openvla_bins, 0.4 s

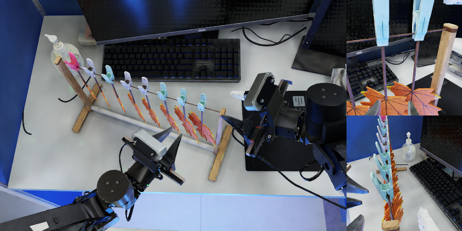R 122 -16 712, -81 -26 52, 47 -82 33, 50. L 0 43 796, 61 -73 30, 79 53 -32, 24. Camera 987, -6 -38 -92

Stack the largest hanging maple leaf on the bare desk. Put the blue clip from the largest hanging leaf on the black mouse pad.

119 122 125 126 127 115 145 138 126 126 131 126 130 70
